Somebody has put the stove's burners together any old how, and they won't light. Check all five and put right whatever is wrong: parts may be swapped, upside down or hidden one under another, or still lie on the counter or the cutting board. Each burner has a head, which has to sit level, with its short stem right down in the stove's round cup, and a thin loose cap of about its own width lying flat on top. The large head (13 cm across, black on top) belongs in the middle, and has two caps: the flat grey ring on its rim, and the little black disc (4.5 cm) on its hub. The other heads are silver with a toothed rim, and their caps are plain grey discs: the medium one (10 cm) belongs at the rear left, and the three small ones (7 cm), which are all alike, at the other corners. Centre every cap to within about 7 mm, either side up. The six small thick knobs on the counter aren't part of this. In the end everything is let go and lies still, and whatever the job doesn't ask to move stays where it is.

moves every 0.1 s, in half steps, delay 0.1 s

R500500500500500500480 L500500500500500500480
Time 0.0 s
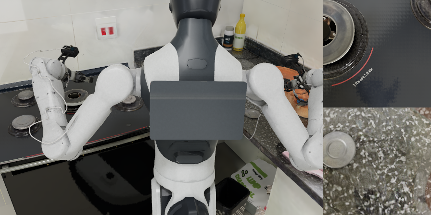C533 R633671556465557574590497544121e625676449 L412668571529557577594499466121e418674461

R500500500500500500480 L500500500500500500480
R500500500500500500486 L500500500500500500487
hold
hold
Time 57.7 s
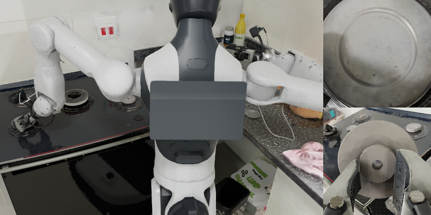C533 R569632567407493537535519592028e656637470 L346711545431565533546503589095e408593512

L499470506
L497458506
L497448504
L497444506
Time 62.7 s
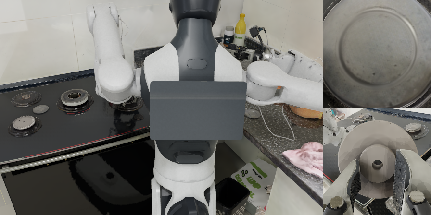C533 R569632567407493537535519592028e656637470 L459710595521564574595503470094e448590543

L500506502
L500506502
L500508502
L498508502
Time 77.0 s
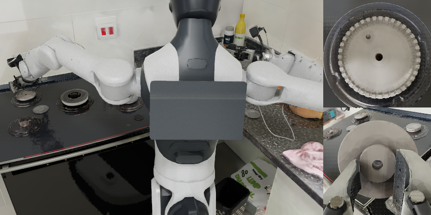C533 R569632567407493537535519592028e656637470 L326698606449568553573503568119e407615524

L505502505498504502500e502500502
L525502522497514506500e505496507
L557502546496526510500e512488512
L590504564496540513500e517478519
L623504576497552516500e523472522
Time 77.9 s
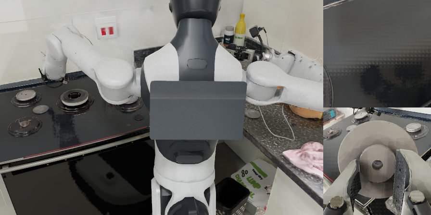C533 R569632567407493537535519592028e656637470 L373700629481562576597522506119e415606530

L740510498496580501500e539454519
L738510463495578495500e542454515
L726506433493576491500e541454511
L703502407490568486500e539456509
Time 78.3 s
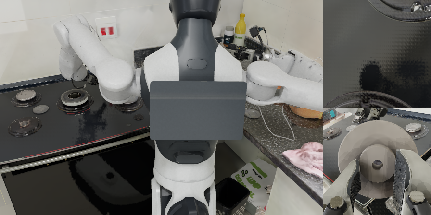C533 R569632567407493537535519592028e656637470 L417701625522564574587521456119e422598533

L674498394488560486500e538460504
L642494392486550485500e532464501
L610490403488540488500e526470500
L576490424491528490500e520478499
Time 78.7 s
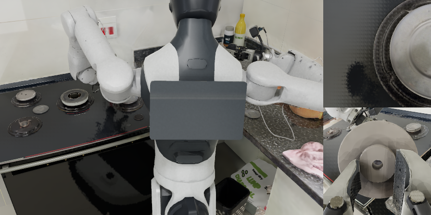C533 R569632567407493537535519592028e656637470 L452701604556564552562508422119e429591534

L542494454493516493500e512488500
L515498482496506497500e506496501
L505500497
hold
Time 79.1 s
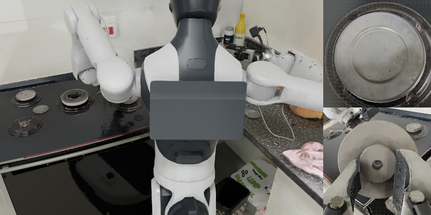C533 R569632567407493537535519592028e656637470 L459700595564564543554503416119e431588534

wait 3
L500504500
L500508500
L500510500
L500506502
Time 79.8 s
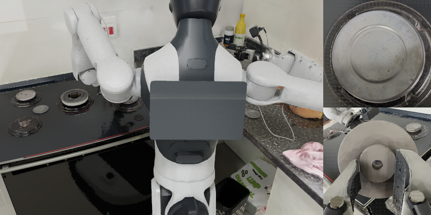C533 R569632567407493537535519592028e656637470 L460701595563564543554503416119e431589535

L500508502
L500510502
L500510502
L500506502
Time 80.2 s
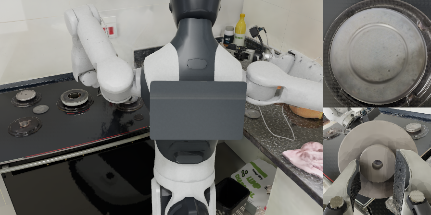C533 R569632567407493537535519592028e656637470 L459703595563564543554503416119e431590535

L500506502
L500508502
L500510502
L500506502
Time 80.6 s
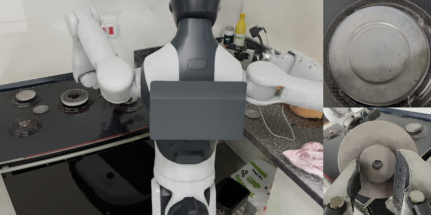C533 R569632567407493537535519592028e656637470 L459704595563564543554503416119e431591536

L500506500
L500508500
L500512500
L500510502
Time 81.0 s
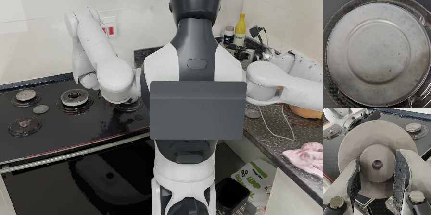C533 R569632567407493537535519592028e656637470 L459706595563564543554503416119e431593537

L500510502
L502510502
L502510500
L500508500
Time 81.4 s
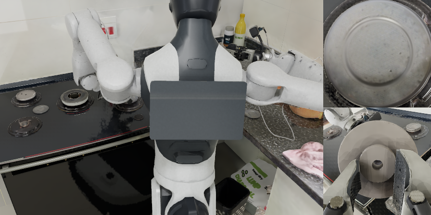C533 R569632567407493537535519592028e656637470 L459708595563564543554503416119e430594538

L500508502
L500510502
L500510500
L500510500
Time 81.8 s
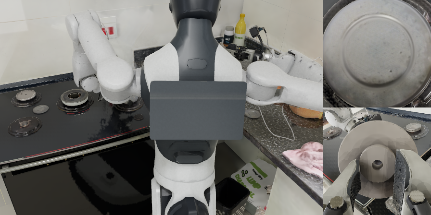C533 R569632567407493537535519592028e656637470 L459710595563564543554503416119e430596538

L500508502
L500508502
L500506502
L500508502
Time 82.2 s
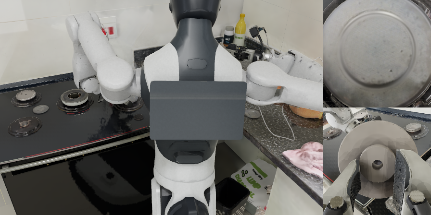C533 R569632567407493537535519592028e656637470 L459711595563564543554503416119e430597539

L500504502500500500460
L500502500500500500460
L500500502500500500460
L500500500500500500460
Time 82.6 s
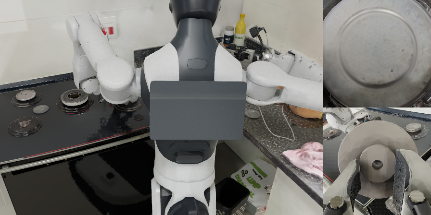C533 R569632567407493537535519592028e656637470 L459712595563564543554503416095e430598539

L500500500500500500460
L500500500500500500460
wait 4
L500496500
L500494500
L500488500
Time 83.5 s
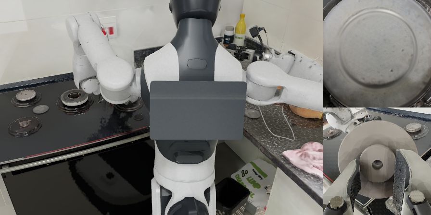C533 R569632567407493537535519592028e656637470 L459711595563564543554503416095e430597539

L500486500
L500480500
L500474500
L500462500
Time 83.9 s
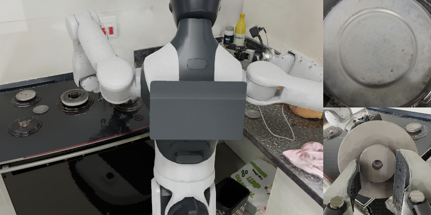C533 R569632567407493537535519592028e656637470 L459709595563564543554503416095e430595538

L500454500
L500450502
L500448502
L498468500
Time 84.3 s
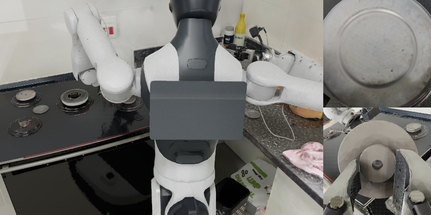C533 R569632567407493537535519592028e656637470 L459698595564564543554503416095e431588534

L498488500
hold
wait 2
L494502513502496500490e498504502
L474506546508486503490e487516504
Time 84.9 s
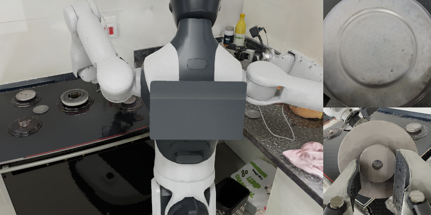C533 R569632567407493537535519592028e656637470 L459697596563564544555503416095e431587533

L442512588513472506490e473532504
L405514620517458507490e461548503
L363516637517444507490e453562502
L315514633515428507490e446570495
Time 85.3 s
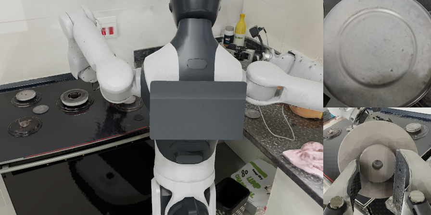C533 R569632567407493537535519592028e656637470 L443699615547562563573513433095e425593533

L270512609513416506490e443574486
L233514566508408501490e445576478
L212516514503402494490e446576471
L209518460500402490490e449570465
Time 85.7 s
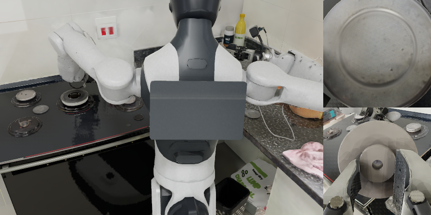C533 R569632567407493537535519592028e656637470 L393702634497558581598518491095e415608530

L230516417500406486490e456562460
L265514391501416484490e464550461
L312510387501430482490e472540465
L363506401500448486490e479530470
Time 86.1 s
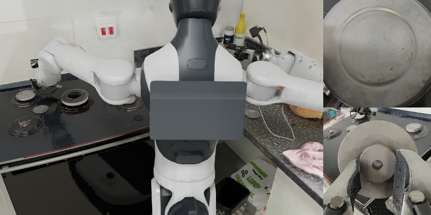C533 R569632567407493537535519592028e656637470 L341706616455562564585507552094e406619523

L421500440501470492490e487516482
L470500477502488498490e495506493
L494500497
hold
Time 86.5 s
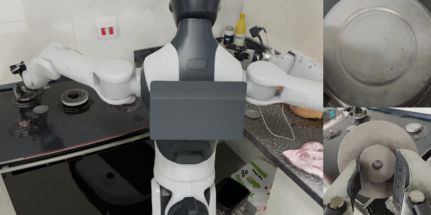C533 R569632567407493537535519592028e656637470 L327706606447564555574503568094e404622519

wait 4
L500502500
L500506498
L502506500
L502508500
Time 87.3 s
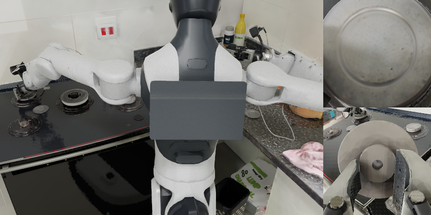C533 R569632567407493537535519592028e656637470 L327707605446564555573503568094e404623519

L502510500
L500506500
L500506500e508500514
L502508502e509500516
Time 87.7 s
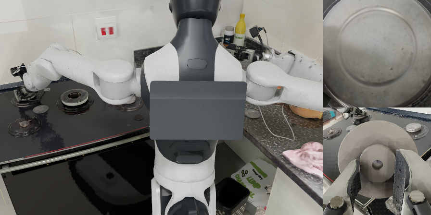C533 R569632567407493537535519592028e656637470 L327709605447564555573502568094e404624520

L498506500
L498506500
L498506500
L500506502
